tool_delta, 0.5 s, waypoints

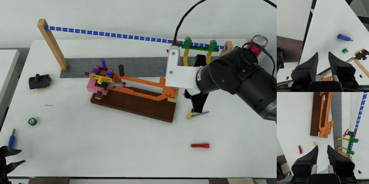R 135 492 294, -11 92 37, 13 -36 93, 26. L -393 664 144, 24 89 38, -45 -25 86, 29. Camera 705, -1 87 50, 100 1 0

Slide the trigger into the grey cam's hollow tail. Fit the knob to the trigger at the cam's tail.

R409402562535482493501 L522520489464483415501
